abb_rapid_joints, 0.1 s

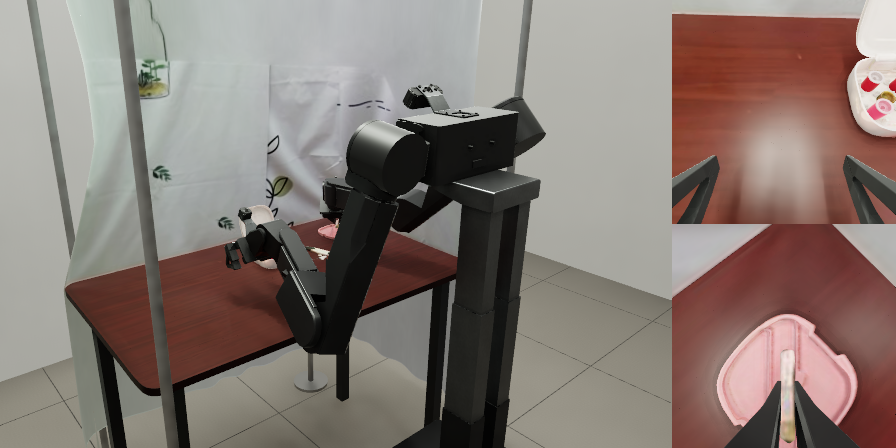R joints -46 -7 12 -44 -2 -56 60, 619 -201 42, 38 -38 -84, -68 -73 1, 9. L joints 7 -18 -10 106 15 14 -60, 465 245 85, 77 0 -64, 0 -100 0, 97. Camera -768 982 699, 72 -61 -34, -65 -76 0
T_ROB_R: MoveAbsJ [-46.2,-6.8,11.8,-44.0,-1.6,-56.1,59.5], vmax, fine, tool0;
T_ROB_R: g_MoveTo 9.3;
T_ROB_L: MoveAbsJ [7.2,-17.7,-10.2,106.2,14.8,14.2,-60.1], vmax, fine, tool0;
T_ROB_L: g_MoveTo 97.3;

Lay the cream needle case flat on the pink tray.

T_ROB_R: MoveAbsJ [-46.0,-7.2,12.0,-44.7,-1.7,-57.2,60.4], vmax, fine, tool0;
T_ROB_R: g_MoveTo 0.0;
T_ROB_L: g_MoveTo 100.0;
